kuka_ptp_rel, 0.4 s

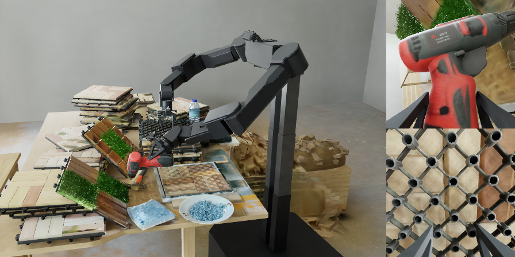R joints -58 49 80 -82 -54 40 53, 431 -243 156, 6 22 -97, 97 -22 1, 52. L joints 56 -17 -95 63 16 32 -59, 611 141 152, 80 31 -51, -33 -48 -81, 57. Camera 984 1687 878, -32 -88 -34, -94 34 0

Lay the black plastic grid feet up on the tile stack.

R: PTP_REL {A1 0.14, A2 0.02, A3 -0.20, A4 0.00, A5 -0.03, A6 0.08, A7 0.19}
R: GRIP(11.7)
L: PTP_REL {A1 -1.13, A2 0.61, A3 0.05, A4 -2.29, A5 0.29, A6 -0.08, A7 2.60}
L: GRIP(16.3)
